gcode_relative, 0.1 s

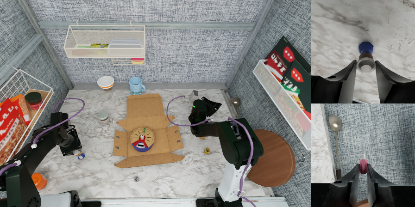R 457 -375 172, 72 -70 -4, -16 -22 96, 13. L 248 367 69, 30 15 -94, 48 -88 1, 33. Camera -76 -17 806, 65 -2 -76, -2 -100 1

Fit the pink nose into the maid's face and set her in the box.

T1 G91 G1 X-7.0 Y10.7 Z0.9 A2.1 B-1.0 C1.3 S0.0
T2 G91 G1 X0.7 Y-1.7 Z5.8 A0.0 B0.0 C0.0 S0.0
